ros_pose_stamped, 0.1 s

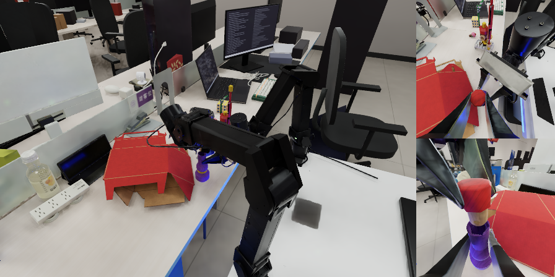R 287 49 125, 50 84 -21, 86 -51 0, 29. L 288 51 201, 13 -75 -65, -99 -17 0, 23. Camera -26 613 688, 37 -72 -59, -89 -46 0
right_pose: {position: {x: 0.2874, y: 0.0492, z: 0.1250}, orientation: {x: -0.676, y: -0.385, z: -0.545, w: 0.313}}
right_gripper: {position: 0.0289}
left_pose: {position: {x: 0.2885, y: 0.0512, z: 0.2007}, orientation: {x: 0.693, y: -0.586, z: 0.322, w: 0.269}}
left_gripper: {position: 0.0233}

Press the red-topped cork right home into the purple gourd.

right_gripper: {position: 0.0000}
left_pose: {position: {x: 0.2884, y: 0.0531, z: 0.1937}, orientation: {x: 0.693, y: -0.597, z: 0.316, w: 0.255}}
left_gripper: {position: 0.0000}
